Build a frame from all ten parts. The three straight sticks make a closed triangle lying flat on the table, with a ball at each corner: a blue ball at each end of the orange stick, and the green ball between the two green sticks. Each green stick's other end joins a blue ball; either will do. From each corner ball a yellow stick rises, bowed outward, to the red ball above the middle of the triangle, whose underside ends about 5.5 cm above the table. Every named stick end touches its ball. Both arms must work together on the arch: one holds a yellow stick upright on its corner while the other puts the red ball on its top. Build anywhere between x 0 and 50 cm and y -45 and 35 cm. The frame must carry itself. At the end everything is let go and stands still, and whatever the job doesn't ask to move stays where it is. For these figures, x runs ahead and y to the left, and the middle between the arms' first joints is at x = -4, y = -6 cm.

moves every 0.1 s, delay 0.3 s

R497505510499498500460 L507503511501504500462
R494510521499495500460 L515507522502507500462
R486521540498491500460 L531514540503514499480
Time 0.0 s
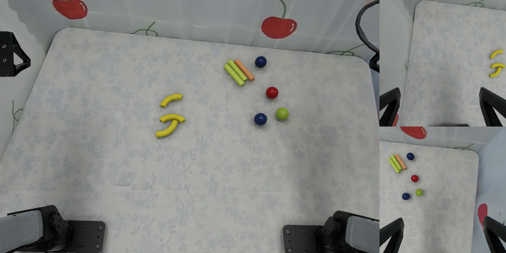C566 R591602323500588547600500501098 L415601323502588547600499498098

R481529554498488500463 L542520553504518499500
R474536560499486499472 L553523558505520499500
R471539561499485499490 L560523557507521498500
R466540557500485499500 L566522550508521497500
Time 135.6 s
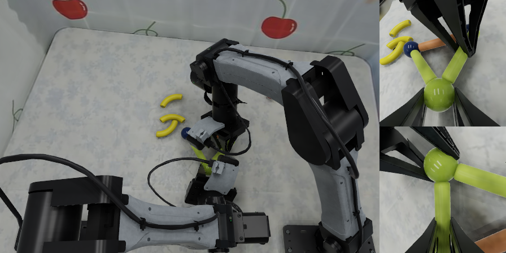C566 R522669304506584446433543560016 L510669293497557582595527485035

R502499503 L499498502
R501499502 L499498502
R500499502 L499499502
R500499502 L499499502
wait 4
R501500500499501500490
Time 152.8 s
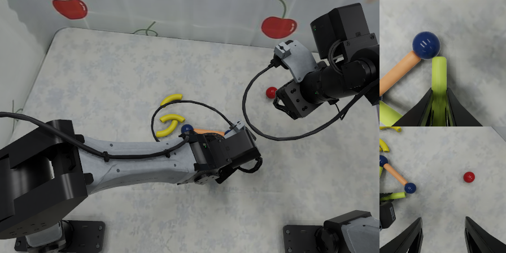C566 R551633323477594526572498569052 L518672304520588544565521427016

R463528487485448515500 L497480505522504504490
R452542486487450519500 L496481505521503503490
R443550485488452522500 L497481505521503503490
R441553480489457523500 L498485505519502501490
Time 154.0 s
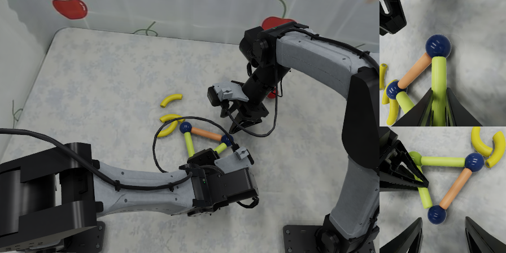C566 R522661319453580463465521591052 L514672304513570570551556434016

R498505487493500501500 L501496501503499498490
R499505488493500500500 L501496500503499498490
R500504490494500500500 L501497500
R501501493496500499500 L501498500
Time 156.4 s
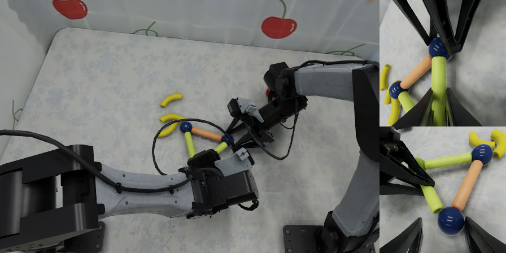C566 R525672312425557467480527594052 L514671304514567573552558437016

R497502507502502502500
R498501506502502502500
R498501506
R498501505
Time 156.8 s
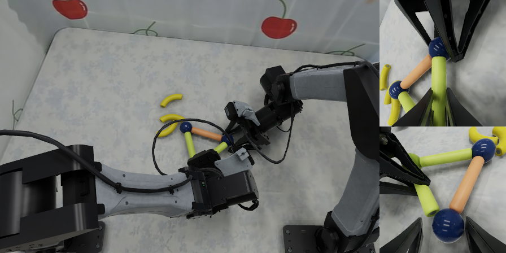C566 R524674311425557467479527594052 L514671304514567573552558437016

R498500504
R499500503
hold
hold
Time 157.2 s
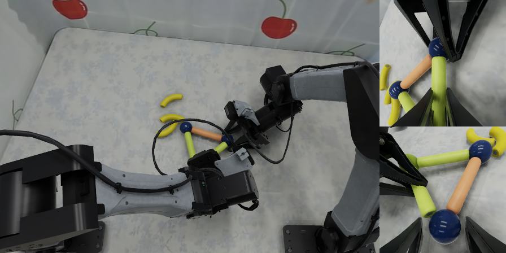C566 R524674312424556469480525595052 L514671304514567573552558437016

hold
R501501500500500500460
R501501500500500500460
R500500500500499500466
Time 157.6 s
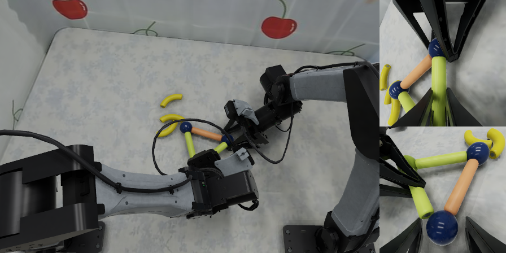C566 R523674313423556469480525595052 L514671304514567573552558437016

R500500499500499500467
R500500500500499500467
hold
hold
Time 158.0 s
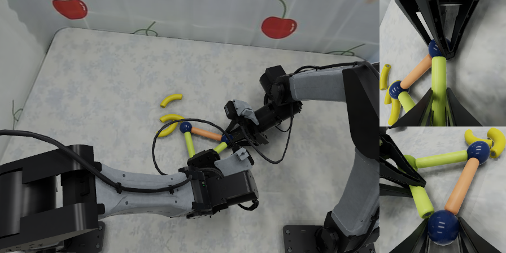C566 R523675313423556469480525595035 L514671304513567573552558437017

hold
hold
hold
R500497500
R500493500
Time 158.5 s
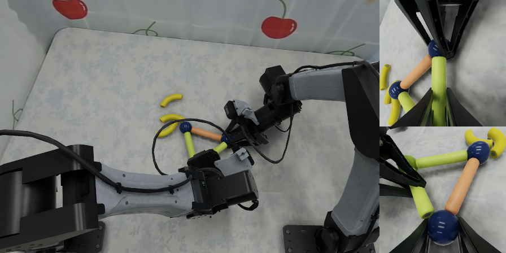C566 R523675313423556469480526595035 L514672304513568573552558437017

R500488500 L502497499
R501482501 L503495498500501500490
R504480502501500495490 L506496497500502500490
R507479504503500491490 L509497496500503499490
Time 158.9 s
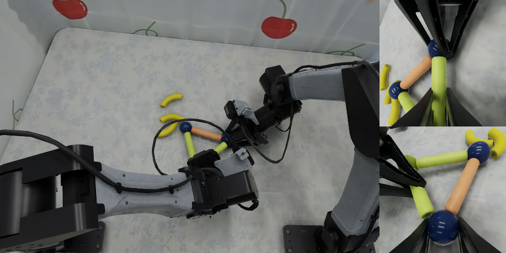C566 R523674313423556468480526594035 L514672304513568573552558437017

R512482507504500486490 L507499500500502499490
R516488509505500482490 L504501504500500499490
R518494508504501481490 L502501504
R520497507504501480490 L502501503
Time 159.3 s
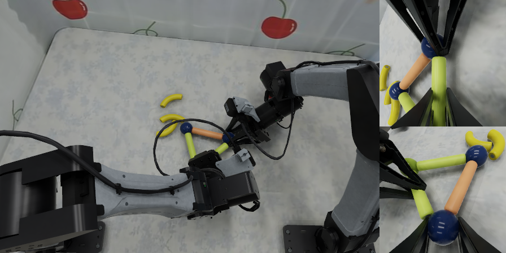C566 R525671314427560468480526595035 L515671303514568572551557436017

R516500504503501483490 L501501503
R512501504503501486490 L501501503
R505501500503500491490 L501501503
R500500498503499494490 L501501503
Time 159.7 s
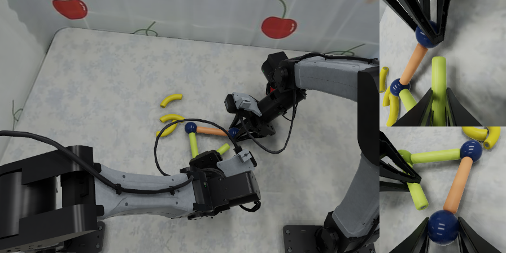C566 R529671316437571469483526595035 L516671303515568571551557435017

R499498499503499496490 L501501503
R500497500502500497490 L501501503
R501496501502500497490 L500502503
R501496502502501497490 L499502502
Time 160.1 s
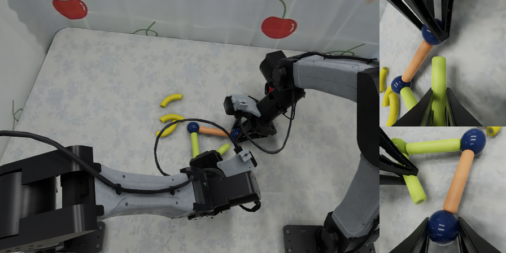C566 R529672315441575468483527595035 L516671303515568571551556435017

R501496502502501497490 L499503501
R501496502502501498490 L498502501
R501495502503501498490 L498501501
R501495502
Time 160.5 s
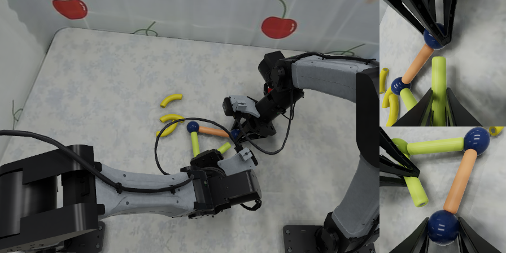C566 R529672315442575468484527595035 L516671304516568572552556435017

R500496502
hold
hold
R500502499
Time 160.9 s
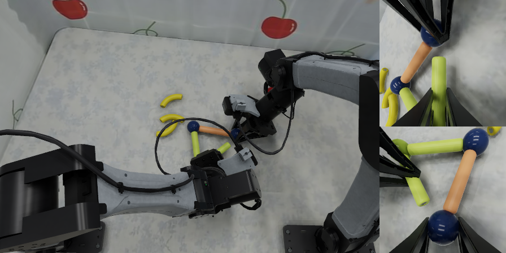C566 R529671316443577471485525596035 L516671304515568572552556435017

R500502499
R500502499
hold
hold
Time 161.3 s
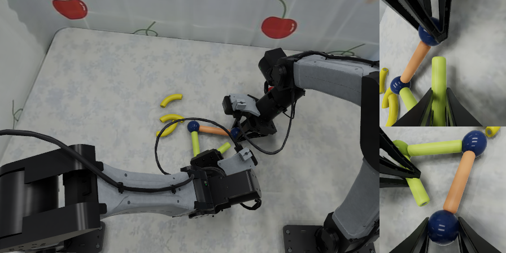C566 R530671316443577471485525596035 L516671304515568572551556435017

hold
R497501497499498500490 L497500502
R494502495499497500490 L496500505500498501490
R494502495499497500490 L496501505
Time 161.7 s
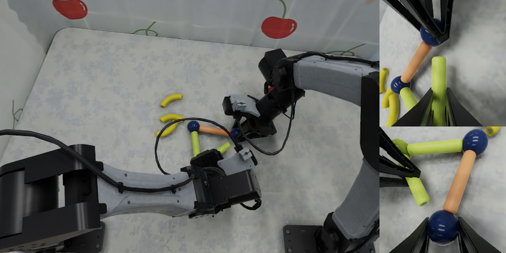C566 R530671316443577471485525596035 L516671304515568572552557436017

R497501497 L497501504
L499500502
hold
hold
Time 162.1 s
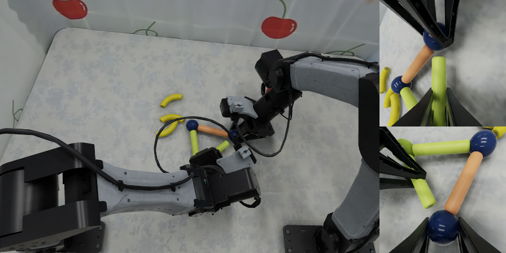C566 R528671314444577469482525595035 L515671305514568572552557436017

hold
hold
hold
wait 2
R497501497499498500490
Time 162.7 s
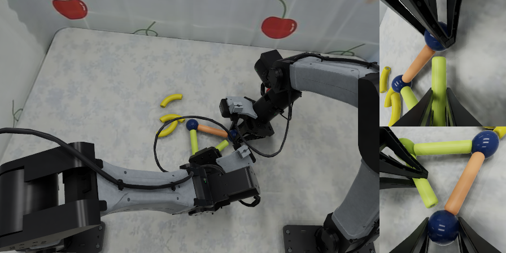C566 R528671314444577469482525595035 L515671305513568572552557436017

R493501495499497500490
R494501496
R495500497
R497500498
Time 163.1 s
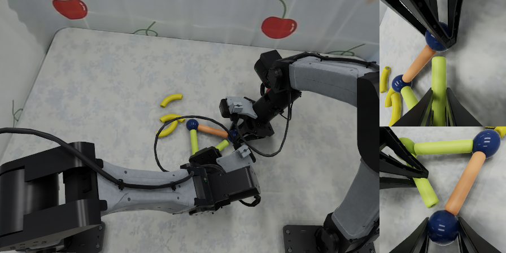C566 R528672314445577468482526595035 L515671306513568572552557436017

R498499498
R498499498
R498499498
R498499498
R498499498
R498499498
R498499499
R498499499
R499499499
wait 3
